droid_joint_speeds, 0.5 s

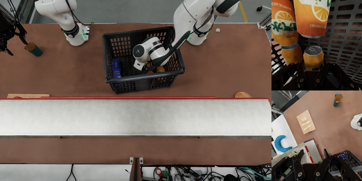R joints 11 -33 -9 -125 -9 106 117, 441 -546 485, 24 -6 -97, -89 38 -24, 81. L joints -28 33 -29 -114 8 121 -73, 254 94 41, -33 21 -92, 14 -95 -27, 66. Camera 830 11 1019, -32 -1 -95, 0 100 -1

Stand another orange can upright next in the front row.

[0.00, 0.00, 0.00, 0.00, 0.00, 0.00, 0.00, 0.10, 0.03, -0.12, -0.07, 0.09, -0.06, -0.21, 0.00, 0.71]
